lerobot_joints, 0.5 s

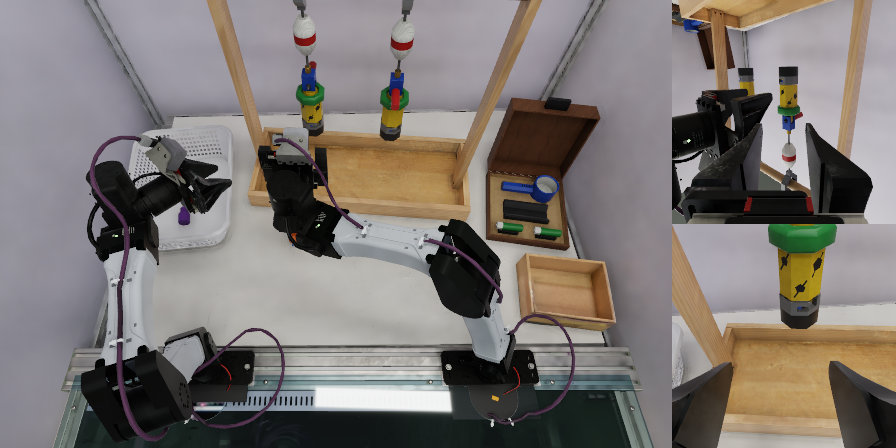R joints 63 115 92 25 65 0, 374 97 282, 100 -3 2, -3 -100 -4, 74. L joints 18 58 49 -2 65 12, 308 250 295, 68 -72 -8, 73 68 2, 45. Camera -180 3 948, 50 2 -87, 0 -100 -2
{"right_j1.pos": 62.9, "right_j2.pos": 115.2, "right_j3.pos": 92.1, "right_j4.pos": 24.9, "right_j5.pos": 65.3, "right_j6.pos": 0.4, "right_grip.pos": 83, "left_j1.pos": 18.0, "left_j2.pos": 58.0, "left_j3.pos": 48.6, "left_j4.pos": -2.3, "left_j5.pos": 64.5, "left_j6.pos": 11.7, "left_grip.pos": 50}

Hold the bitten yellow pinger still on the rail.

{"right_j1.pos": 51.3, "right_j2.pos": 126.3, "right_j3.pos": 112.6, "right_j4.pos": 12.8, "right_j5.pos": 56.1, "right_j6.pos": 0.7, "right_grip.pos": 85, "left_j1.pos": 17.5, "left_j2.pos": 59.4, "left_j3.pos": 48.0, "left_j4.pos": -1.7, "left_j5.pos": 66.7, "left_j6.pos": 12.5, "left_grip.pos": 50}
